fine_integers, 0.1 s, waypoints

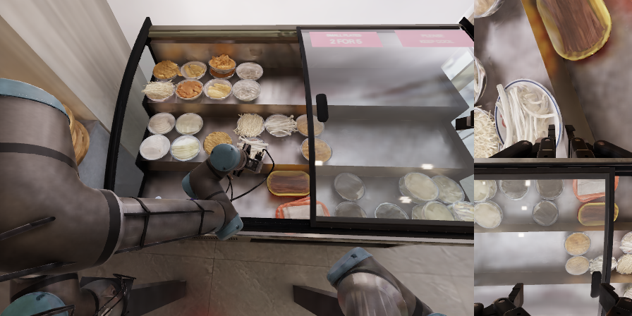R 373 -467 492, 47 2 -89, 0 100 2, 88. L 518 -23 70, 45 -19 -87, -81 34 -49, 14. Camera 115 -20 798, 49 4 -87, 4 -100 -2
37349,-46706,49223,102,26577,247,8758,51847,-2295,6989,-15500,23299,-6047,1379

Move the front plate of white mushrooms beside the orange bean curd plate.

37350,-46708,49226,102,26577,247,8760,53051,-2192,4359,-15484,23360,-6057,1417
